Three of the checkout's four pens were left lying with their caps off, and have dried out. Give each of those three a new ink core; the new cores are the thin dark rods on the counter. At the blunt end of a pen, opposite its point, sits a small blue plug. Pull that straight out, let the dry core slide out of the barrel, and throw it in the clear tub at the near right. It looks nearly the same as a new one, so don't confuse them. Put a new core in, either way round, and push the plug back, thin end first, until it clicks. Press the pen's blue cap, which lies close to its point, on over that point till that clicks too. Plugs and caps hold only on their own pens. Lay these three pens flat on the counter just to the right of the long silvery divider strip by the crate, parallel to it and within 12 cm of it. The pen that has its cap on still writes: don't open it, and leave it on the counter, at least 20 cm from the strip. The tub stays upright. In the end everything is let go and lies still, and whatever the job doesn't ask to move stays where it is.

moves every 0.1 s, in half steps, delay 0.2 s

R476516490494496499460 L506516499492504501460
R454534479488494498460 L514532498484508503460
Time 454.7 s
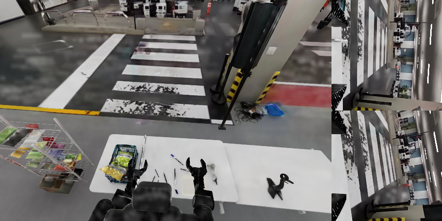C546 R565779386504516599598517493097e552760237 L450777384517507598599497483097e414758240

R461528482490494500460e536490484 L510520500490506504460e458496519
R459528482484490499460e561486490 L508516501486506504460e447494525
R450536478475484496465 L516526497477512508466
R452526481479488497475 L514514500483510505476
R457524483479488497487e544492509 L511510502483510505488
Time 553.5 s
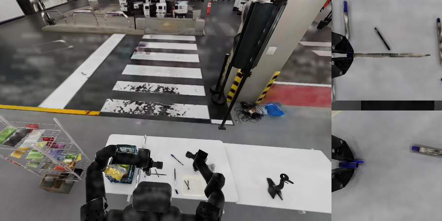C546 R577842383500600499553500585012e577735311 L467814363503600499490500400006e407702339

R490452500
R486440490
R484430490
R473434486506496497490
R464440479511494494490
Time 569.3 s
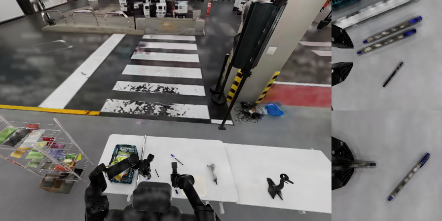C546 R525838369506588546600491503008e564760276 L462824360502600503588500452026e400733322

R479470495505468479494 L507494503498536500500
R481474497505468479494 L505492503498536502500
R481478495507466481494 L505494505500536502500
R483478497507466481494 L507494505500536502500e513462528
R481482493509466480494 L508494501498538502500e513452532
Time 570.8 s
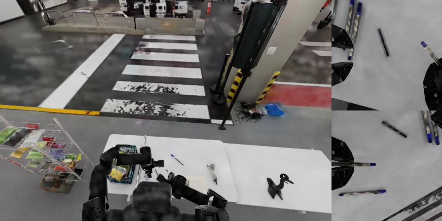C546 R514824366499571570553441560008e580749289 L469820363501600500511500401026e413710338

R478490491517466489494 L536500500500520502500
R480492487517468489494 L524500500500510502500
R478490489519468491494 L504502499
R476494488519466493494 L494502501
R478494489519466493494 L496502499
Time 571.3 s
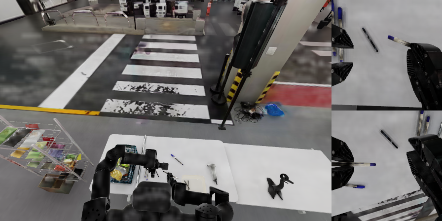C546 R509821364482558579526425561008e586743293 L476819364500600500492500400026e419705341

R480496489517468493494
R478496489517470493494
R485498492512482496494
R489502494504492499494
R484498499504494499494
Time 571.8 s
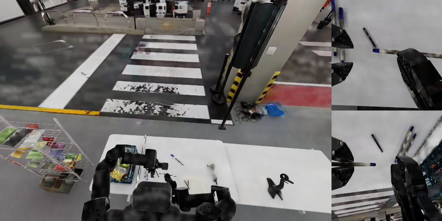C546 R503819362465547581509416553008e589738296 L476820364500600500492500400026e419705341

R482496499504494499494
R482496499504494499494 Le493510497
R484496499504494499494 Le493512497
R481496497502494500494 L504500497
R486498498
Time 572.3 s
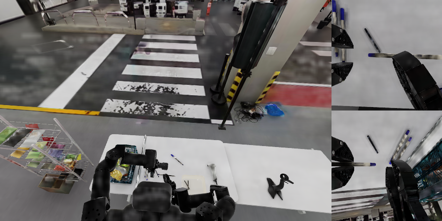C546 R500819361461545581505414551008e588738297 L475820364499600500492500400026e419706340

R492498499
R496498501
hold
hold
hold
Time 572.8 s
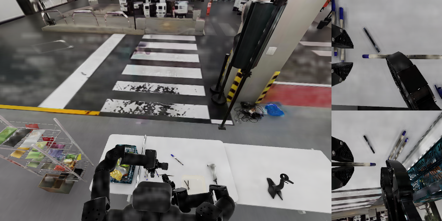C546 R498819361460545580504414550008e588738298 L475820364500600500492500400026e419707340

L512500498
L520500497
L526500496
L520500499
L516500499
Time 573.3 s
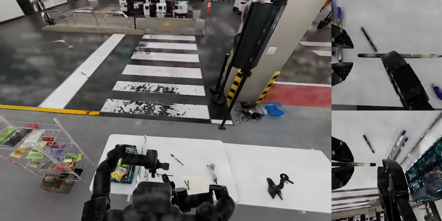C546 R498819361460545580504414550008e587738298 L478820363500600500492500400026e421707340

L516500499
L516502499
L516500499e508514497
L508500499500500500474e502512498
L507500495500498498474
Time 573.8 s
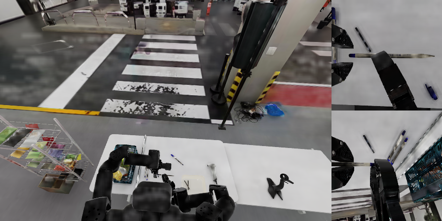C546 R498819361460545580504414550008e587738298 L482820364499600501492500400026e424708340

L502500498500500500483
L502500500500500500495
L502500500500500500495
L502500500500500500495
R506500499 L488500502
R512500498 L474500502
R518500499 L462500504
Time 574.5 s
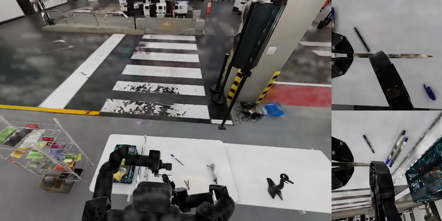C546 R498819361460545580504414550008e588738298 L482820363500600500492500400006e424710340

R526502500 L452502506
R533504503 L443504509
R524502500 L454502505
R530478495 L464514490
R543456491 L460528476
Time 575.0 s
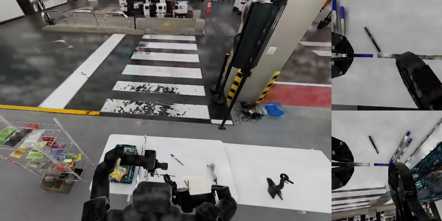C546 R502819361460545580504414550008e592735296 L473820364500600500492500400006e416709339

R555454489 L472546462
R563462486 L486554462
R562472484 L494554462
R565476486 L494550475
R567478485 L496548485
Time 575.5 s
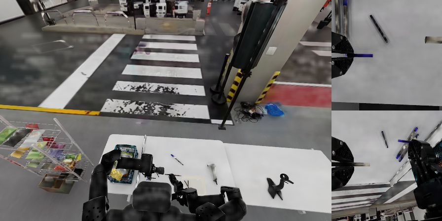C546 R516809358460545580504414550008e602726290 L468830357500600501492501400006e412714337

R567482485 L498544490e506536487
R568486483 L497536492e504530489
R570486483 L499528492
R570488485 L500522500
R571490487 L498518500
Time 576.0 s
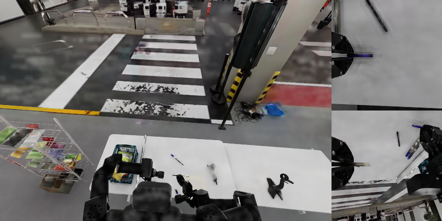C546 R530805355459544580504413550008e611716281 L467839355500600500492500400006e413720334

R575492486 L498514498
R575496486 L498512498
R575496488 L498510498
R577496490 L498506498
R577498490 L500504500
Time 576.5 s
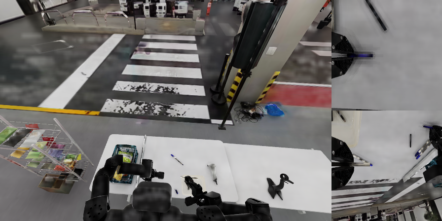C546 R547802351459544580504414550008e617706270 L467842355500600500492500400006e414722334

R576498494 L500504500500500500514
R578498494 L500504500500500500513
R550498498521482464494 L498502500500500500511
R522500501537464429494 L498500500500500500505
R500500498540460421494 L503476504500496502500
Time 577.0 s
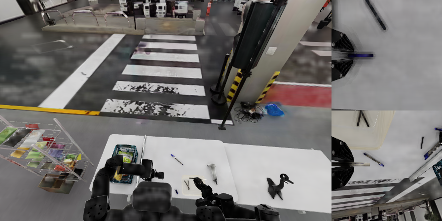C546 R566802348459544580491411544008e618700263 L468843355500600500492500400017e414722334

R497502494538458423494 L505452507500490502500
R499504494536458423494 L515450518502478498500
R505506495538460421494 L515464520502466498500
R505508495538460421494 L512478514500462498500
R507510495538458421494 L512484512500462498500
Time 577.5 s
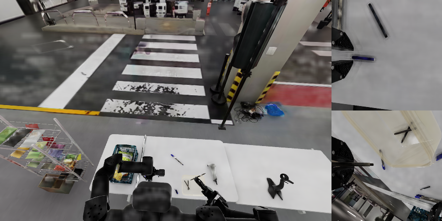C546 R565800349459543581422438494008e618701263 L469835357499600500507500400018e415722334

R510506496521476454494 L514488512500462500508
R510504500504496487494 L514490510500462500508
L514490510500462498506
L511492508498462498500
L513494508498462498500e513512494
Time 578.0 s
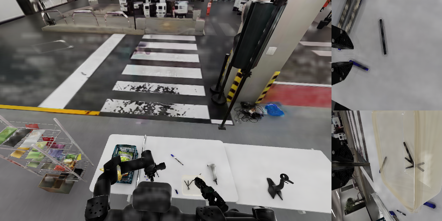C546 R566802348460544580409471470008e618703264 L471832359499600501537501407024e417729331

L513494508498460498500e510506498
L503494518502462500500
L506496513500462498500
L509498507498462498500
L509498509500462500500e499504496
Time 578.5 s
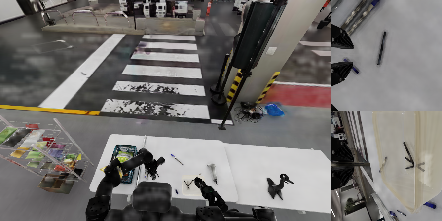C546 R566802348460544580409471470008e618703264 L474830362499600500568500427025e420734328

L509498509500462500500e492500499
L498500512500464502500
L500500512500462500500
L503502508500462500500
L505502507500462500500
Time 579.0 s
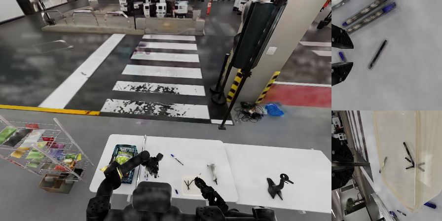C546 R566802348460544580409471470008e618703264 L476829364500600500589500454025e420737326

L507500507500462500500
L509500507500464500500
L509500507500464498500
L509502507498462498500
L511502508498462498500e495506493
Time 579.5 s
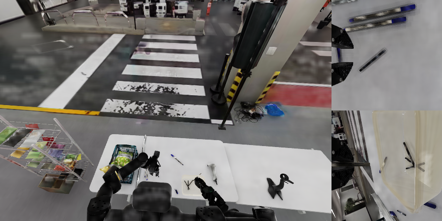C546 R566802348460544580409471470008e618703264 L478829367499600501598501483025e419741322

L511502508500464500500e495502497
L506502509502466502500
L507506507500464500500
L511508506500464500500
L513508508500464500500
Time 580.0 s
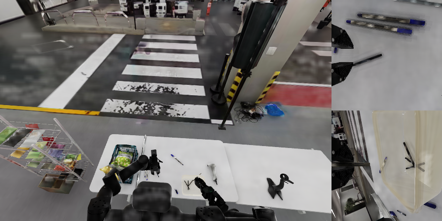C546 R566802348460544580409471470008e618703264 L480829369500600500599500517025e418743319

L515510508500464498500e508502499
L509516507500476498500e505494507
L501516508500490502500
L499516504
L505514503500496500500
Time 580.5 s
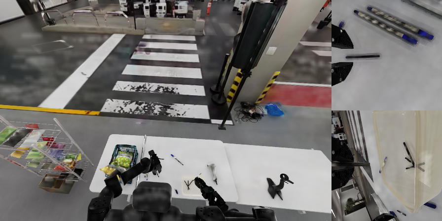C546 R566802348460544580409471470008e618703264 L483833371500600500590500543025e421745318

L503514506500496500500
L503514504500494500500e504488514
L500510502e498486514
L493504505
L496502503
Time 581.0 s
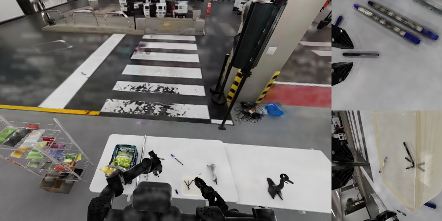C546 R566802348460544580409471470008e618703264 L484836372501600500588500547025e423744319

L498500502
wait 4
R500500500483520535494 L500508500500500500492
R500500500467538570494 L500516498500500500492
R493498495460542581494 L500524498500502500493
R493498497460542581494 L500528498
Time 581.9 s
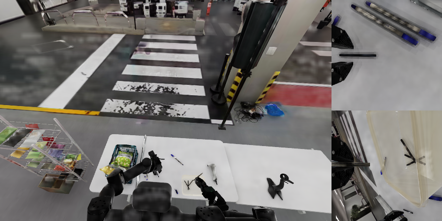C546 R567802349461544581416446489008e618702263 L483837372500600500588500547020e423744320

R492492501462542581494 L500526498
R493492505464544581494 L500522498
R497492507464544579494 L500516498
R499494504462542579494 L500510498e501492508
R475496510479524544494 L502504498500500500483e500490510
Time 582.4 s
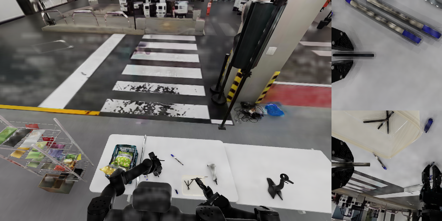C546 R565802347460545580482411541008e618700262 L483843372500600500588500547018e426744320

R448500514497506509494 L498502500500500502483
R446502506 L496502501500500502489
R448510504
R443518509
R423516510
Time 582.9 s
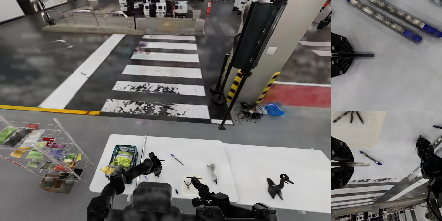C546 R557803350461544581504413549008e617704266 L484843372500600500588500547004e425743321

R425518512 L495484497500504500497
R427520512 L491464495500508500497
R425520510 L491454495500508500497
R427522510 L496458499502516498497
R427522510 L495468497502524498497e473474519
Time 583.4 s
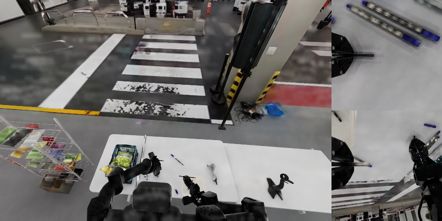C546 R539807354461544581504413549008e613714274 L481838371499600499590501543004e422741322

R427522512e467556523 L491474497500526500497e475472520
R431524513e465558520 L490478500502526500497
R431524511 L491480497500526498497
R431524511 L489484498500526500497
R431524511 L492484499502524500497
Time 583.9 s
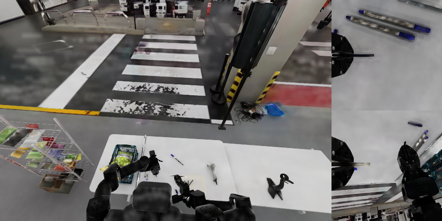C546 R522811357460544581504413549008e606726281 L480833370500600500597500525004e416737324

R431524513 L491486497502524500497
R431524513 L491486497500526500497
R431520511 L491484497500532500497
R431520509 L488482498500534500497
R454512505 L490488502500522500497
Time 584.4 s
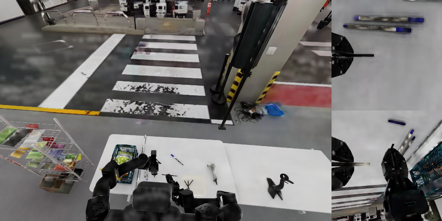C546 R503817361460544581504413549008e594738289 L477830368500600500600500498004e414733327

R484508501 L490488502502524500497
R504506499 L489488496500532500497
R504506499 L489484494500538500497
R502504500 L489484498502538500497
R502504500 L491484495500538500497
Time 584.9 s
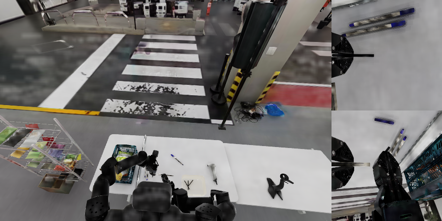C546 R497818361460544580504413549008e588742291 L474827367500600500596500470004e413728330

L491486495500538500497
L491486497502538500497
L493486493500538500497
L495484493500538500497
L495486495500538500497
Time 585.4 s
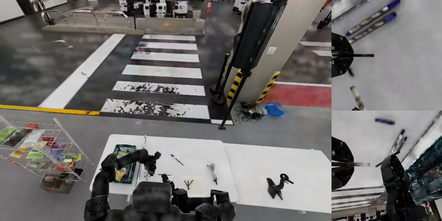C546 R497818361460544580504413550008e588742291 L471825365500600500580500440004e414723333

L497486492500540500497
L494486491500540500497
L498486490500538500497
L496486490500538500497
L496486488500538500497
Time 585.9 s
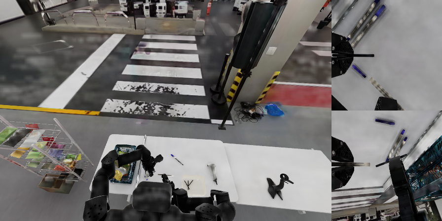C546 R497818361460544580504413550008e588742291 L469822363500600500555500416004e414717336

L496486488500538500497
L504490489500528500497e502464512
L511492492502516500497e508472511
L512494496502510500497
L515494494500508500497
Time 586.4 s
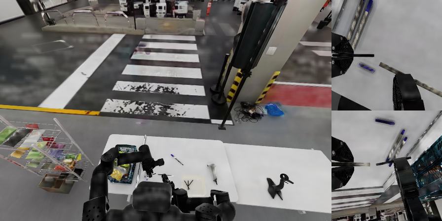C546 R497818361460544580504413550008e588742291 L469820361500600500532500405004e413712338

L515494494500508500497
L510496496
L502498498
hold
L502496500
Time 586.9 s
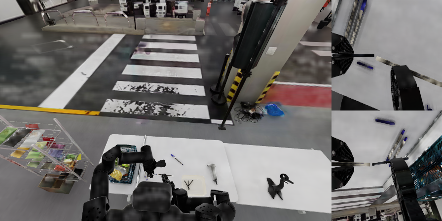C546 R497818361460544580504413550008e588742291 L471819360500600500527500404004e415710339

L502498500
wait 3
L500498500
L498498502500502500497
L502498502
L504500501
L508500501
L510500500e511490504
L508500499e509488505
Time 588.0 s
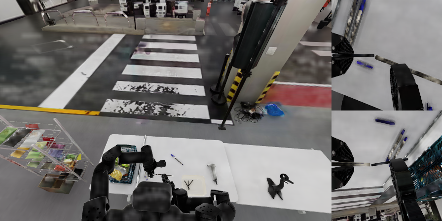C546 R497818361460544580504413550008e588742291 L472819360500600500525500403004e416709339

L502498502
L502498500
L504500497
L504500497
L503500495
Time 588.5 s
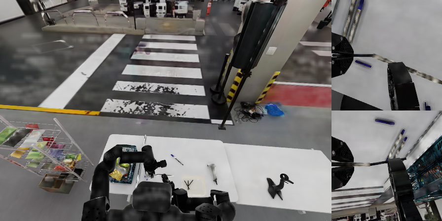C546 R497818361460544580504413550008e588742291 L473819360500600500526500403004e417708340

L504500501500516498497
L504500510498530498497
L504498510498532500497
L504500510500530500497
L503500506500518500497
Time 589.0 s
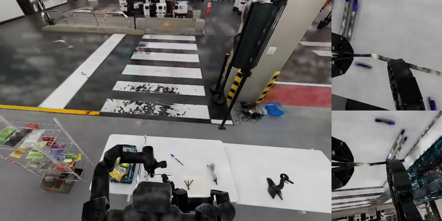C546 R497818361460544580504413550008e588742291 L473819362500600500510500401004e418705340

L501500506500516500497
L504500510500522500497
L502500510500520502497
L501500506500510502497
hold
